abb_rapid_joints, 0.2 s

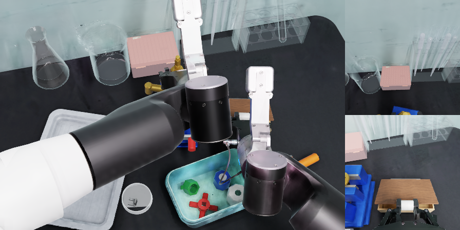R joints 21 22 -39 -98 61 28 -64, 536 -154 94, 79 -16 -59, -19 -98 1, 22. L joints -80 4 96 -69 -117 5 65, 610 -34 177, 77 2 -63, 4 -100 1, 40. Camera 98 59 852, 52 -8 -85, -15 -99 0
T_ROB_R: MoveAbsJ [21.0,22.3,-39.2,-97.9,61.3,28.5,-64.1], vmax, fine, tool0;
T_ROB_R: g_MoveTo 21.6;
T_ROB_L: MoveAbsJ [-80.0,3.9,95.5,-69.1,-117.0,4.5,64.6], vmax, fine, tool0;
T_ROB_L: g_MoveTo 40.0;

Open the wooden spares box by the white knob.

T_ROB_R: MoveAbsJ [23.9,20.6,-36.2,-96.7,62.1,32.4,-64.0], vmax, fine, tool0;
T_ROB_R: g_MoveTo 8.3;
T_ROB_L: MoveAbsJ [-81.4,9.7,97.1,-74.1,-115.1,9.1,56.8], vmax, fine, tool0;
T_ROB_L: g_MoveTo 41.0;
